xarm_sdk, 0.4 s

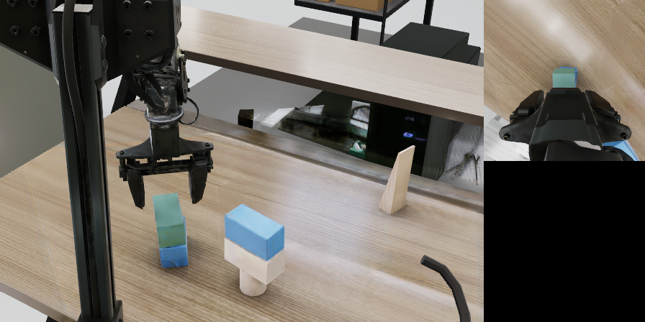R 258 139 83, -1 0 -100, 67 -74 -1, 51. Camera -229 -254 502, 73 44 -52, 52 -85 0
arm.set_servo_cartesian([258.3, 139.4, 83.0, -179.5, 0.2, 42.3])
arm.set_gripper_position(842)

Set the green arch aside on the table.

arm.set_servo_cartesian([258.4, 140.4, 71.3, -179.5, 0.5, 42.6])
arm.set_gripper_position(850)
